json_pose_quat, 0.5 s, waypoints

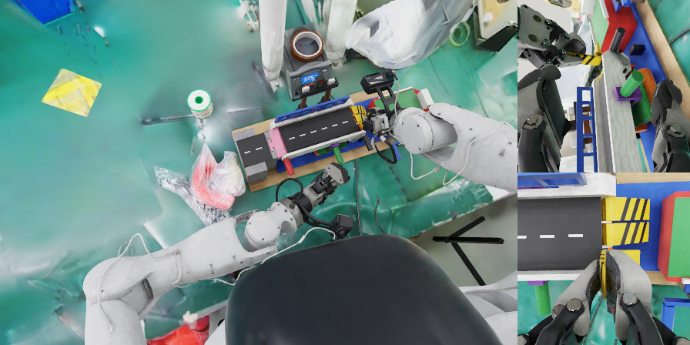R 456 -335 152, 49 14 -86, 7 -99 -12, 4. L 322 -210 158, 35 -89 -28, -28 18 -94, 69. Camera 193 25 1044, 21 -5 -98, -25 -97 0
{"right": {"position": [0.456, -0.335, 0.152], "rotation": [0.069, -0.964, -0.017, -0.255], "gripper": 0.004}, "left": {"position": [0.322, -0.210, 0.158], "rotation": [0.053, -0.225, 0.767, -0.599], "gripper": 0.069}}

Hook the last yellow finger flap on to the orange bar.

{"right": {"position": [0.456, -0.335, 0.147], "rotation": [0.068, -0.964, -0.017, -0.255], "gripper": 0.000}, "left": {"position": [0.330, -0.219, 0.157], "rotation": [0.047, -0.239, 0.762, -0.600], "gripper": 0.070}}
